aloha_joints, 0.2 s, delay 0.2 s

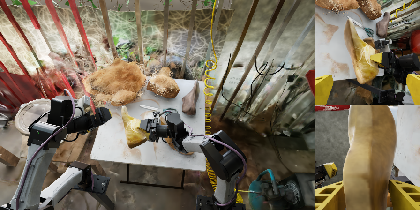R joints 46 105 47 46 -45 83, 235 100 154, -3 99 -15, -2 -15 -99, 51. L joints -4 42 67 -68 25 -39, 178 225 296, 62 -48 -62, 14 -71 69, 94. Camera -206 -70 1028, 56 11 -82, 19 -98 0
[-0.078, 0.733, 1.163, -1.186, 0.443, -0.677, 1.00, 0.796, 1.836, 0.825, 0.807, -0.789, 1.442, 0.54]

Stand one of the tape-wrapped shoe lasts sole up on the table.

[-0.278, 0.623, 1.064, -1.040, 0.323, -0.963, 1.00, 0.812, 1.788, 0.785, 0.994, -0.683, 1.602, 0.10]
